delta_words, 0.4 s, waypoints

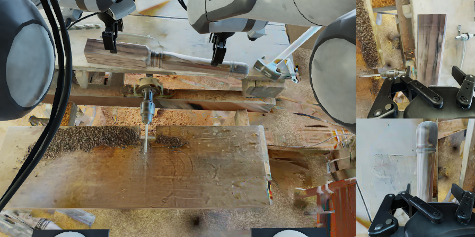R 124 663 523, -7 100 0, -9 0 -100, 87. L -192 642 553, -7 100 -1, 9 1 100, 88. Camera 840, 1 92 40, 100 -1 0

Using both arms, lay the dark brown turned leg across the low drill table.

R left 9 down 81 away 5 tipaway 0 L left 8 down 78 away 3 ccw 1
